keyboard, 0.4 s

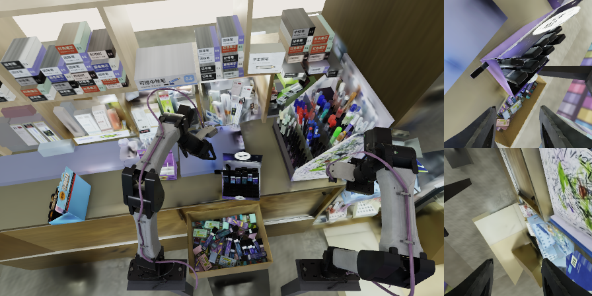R 396 733 354, 4 98 21, 25 -21 95, 40. L -70 806 512, 59 80 -5, 64 -50 -59, 37. Camera 1016, -2 83 56, 100 3 0

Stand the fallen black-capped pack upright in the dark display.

R> x1 L> a9 f12 w3 k10 q13 j2 x1
